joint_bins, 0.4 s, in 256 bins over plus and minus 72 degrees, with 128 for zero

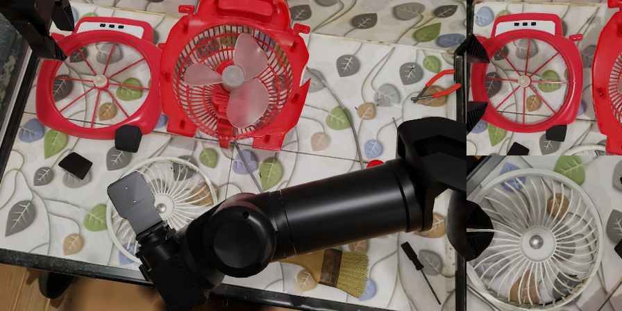R joints -78 -11 107 -117 -138 18 -74, 232 102 26, 19 16 -97, 66 -75 0, 3. L joints -115 52 -121 -94 22 37 -71, 510 321 156, -1 0 -100, -100 -3 1, 46. Camera 161 -6 776, 31 5 -95, 15 -99 0

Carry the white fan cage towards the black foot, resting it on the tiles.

128 128 128 128 128 128 128 47 128 128 128 128 128 128 128 128
